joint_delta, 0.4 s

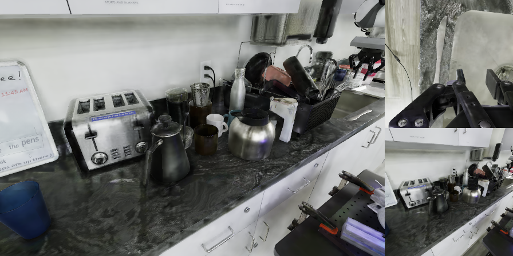R joints -26 5 -24 -118 0 131 33, 382 -464 345, 7 -11 -99, 99 10 6, 33. Camera 54 634 583, 75 -44 -50, -52 -85 -3

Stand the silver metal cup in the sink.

R503478499476467497512501
